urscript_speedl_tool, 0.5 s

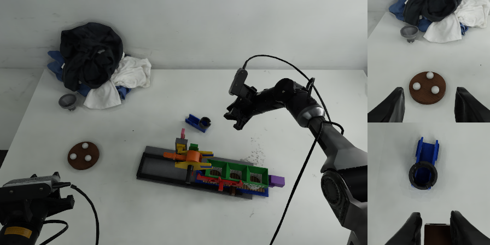R 143 636 483, -48 81 34, 42 -13 90, 20. L -294 518 213, -13 40 91, 99 4 13, 38. Camera 774, 0 82 57, 100 0 0

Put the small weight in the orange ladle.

speedl(in_tool([0.236, -0.099, 0.033, 0.05, 0.23, -0.24]), a=5) # right
rq_move(232) # right
speedl(in_tool([0.000, 0.000, 0.000, 0.00, 0.00, 0.00]), a=5) # left
rq_move(156) # left
